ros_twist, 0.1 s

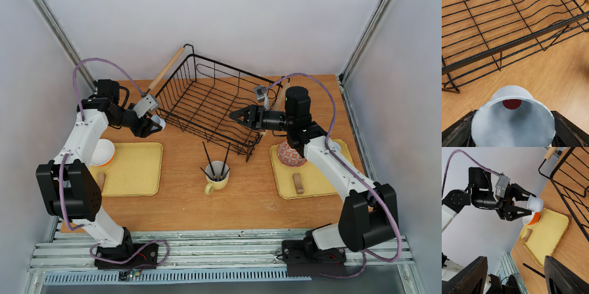R 339 -57 296, 26 95 -17, 44 -28 -86, 46. L 398 212 188, 33 -58 -74, -82 -57 9, 56. Camera -130 -22 951, 49 1 -87, -2 -100 -2

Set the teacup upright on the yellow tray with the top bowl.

right_twist: {linear: {x: -0.061, y: -0.026, z: -0.045}, angular: {x: -0.10, y: -0.19, z: -0.06}}
right_gripper: {position: 0.043}
left_twist: {linear: {x: -0.019, y: 0.048, z: -0.054}, angular: {x: 0.29, y: 0.16, z: 0.04}}
left_gripper: {position: 0.043}
